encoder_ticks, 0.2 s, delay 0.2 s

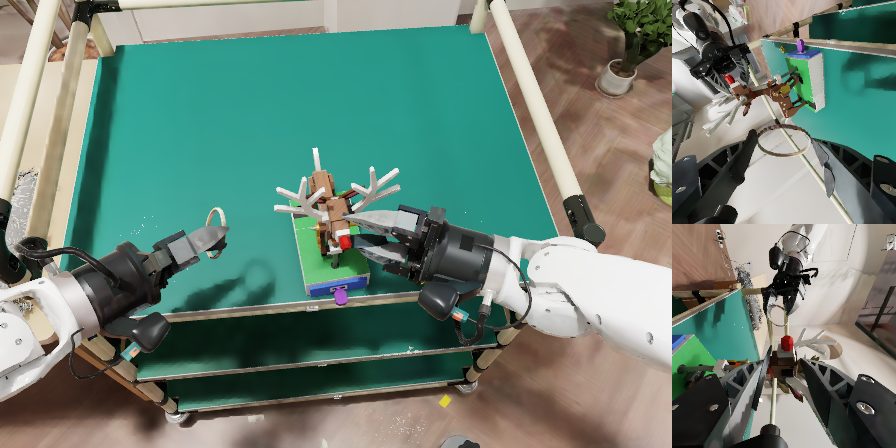R joints -11 -42 -30 -80 -23 -27 -44, 498 -43 188, 38 93 0, 4 -2 100, 43. L joints 16 -23 14 -96 50 -9 20, 512 132 176, 59 -75 -29, 24 51 -82, 64. Camera 179 6 746, 51 -5 -86, -9 -100 1
1921,1573,1712,1134,1788,1742,1547,43,2227,1783,2211,957,2612,1950,2272,64

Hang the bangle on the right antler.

1921,1573,1712,1134,1788,1742,1547,44,2304,1731,2189,981,2536,2021,2426,23
